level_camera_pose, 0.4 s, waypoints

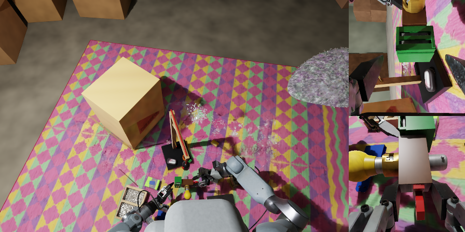R 70 1359 285, -77 61 -19, -4 25 97, 36. L -44 1339 264, 67 25 69, -11 96 -25, 75. Camera 1476, -2 88 48, 100 2 0
R518840321423561481496525597036 L489835316567525569489596475075

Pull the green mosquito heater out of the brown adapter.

R518839322423561481496525597000 L497838324568525569490596475076
